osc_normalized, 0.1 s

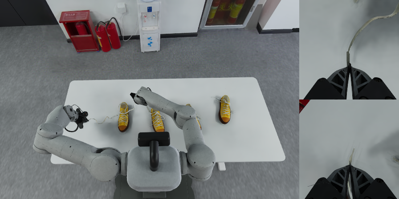R 536 120 52, 35 22 -91, -48 -80 -37, 3. L 375 484 56, 21 -21 -95, -94 -31 -13, 3. Camera -129 1 1268, 49 2 -87, -1 -100 -2

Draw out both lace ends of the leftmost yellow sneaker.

[-0.001, 0.002, -0.005, -0.002, 0.005, -0.001, 0.26, 0.000, -0.005, -0.004, -0.001, -0.004, -0.007, 0.26]
